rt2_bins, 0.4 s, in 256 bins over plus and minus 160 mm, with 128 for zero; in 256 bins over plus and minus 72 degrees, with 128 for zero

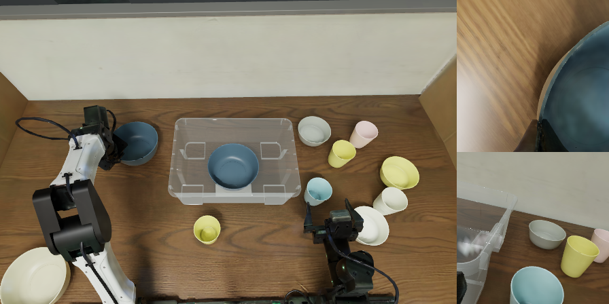R 245 -255 182, 100 -1 -8, 1 -97 23, 93. L 458 377 82, 29 18 -94, 81 -57 14, 2. Camera 21 20 883, 49 -2 -87, -3 -100 1

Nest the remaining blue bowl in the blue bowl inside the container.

0 128 128 128 128 128 128 0 129 128 128 128 128 128 255
